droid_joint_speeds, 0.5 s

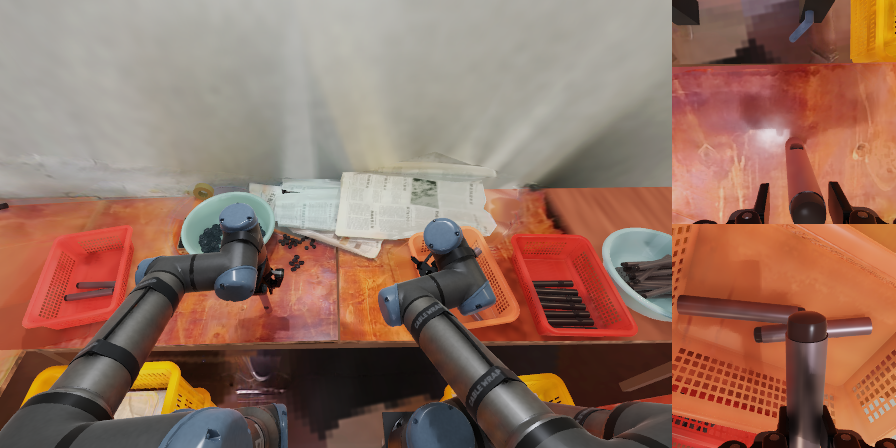R joints -74 -73 -138 -48 59 -111, 414 -413 163, 30 -45 -84, 83 56 0, 23. L joints -86 -78 -130 -62 90 -176, 366 146 127, 0 0 -100, 0 100 0, 43. Camera -92 -52 964, 64 -1 -77, -2 -100 0

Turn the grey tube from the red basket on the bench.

[0.00, 0.00, 0.00, 0.00, 0.00, 0.00, 1.00, 0.01, 0.07, 0.09, -0.16, -0.02, 0.01, 0.50]
